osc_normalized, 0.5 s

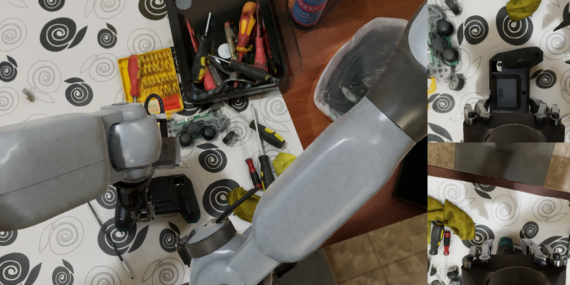R 268 21 77, 24 5 -97, -20 98 0, 49. L 359 94 36, -14 3 -99, -97 21 14, 71. Camera 231 11 999, 19 -6 -98, -33 -95 0

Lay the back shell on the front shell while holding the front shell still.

[0.003, 0.002, 0.003, 0.000, 0.000, 0.000, -0.11, -0.003, 0.001, -0.014, 0.000, 0.000, 0.000, -0.44]
